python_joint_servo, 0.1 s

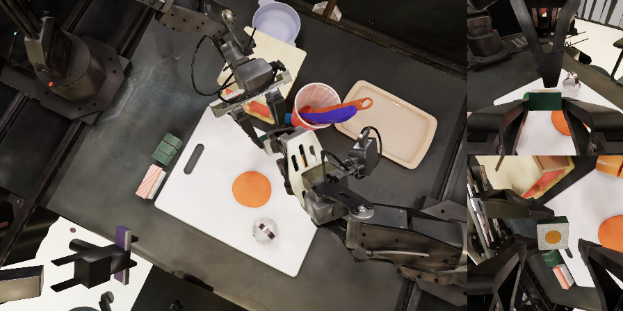R joints 13 -2 24 -44 47 167, 3 -30 182, 40 54 -74, -45 -59 -68, 57. L joints 23 11 27 -88 53 121, 21 -11 161, -56 -74 -38, -80 60 0, 35. Camera -137 -9 707, 18 8 -98, 43 -90 0
right.servo_j([0.228, -0.031, 0.418, -0.775, 0.827, 2.909])
right.gripper.move(0.057)
left.servo_j([0.399, 0.196, 0.470, -1.529, 0.921, 2.114])
left.gripper.move(0.035)

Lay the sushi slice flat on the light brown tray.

right.servo_j([0.201, 0.004, 0.424, -0.798, 0.787, 2.920])
left.gripper.move(0.000)
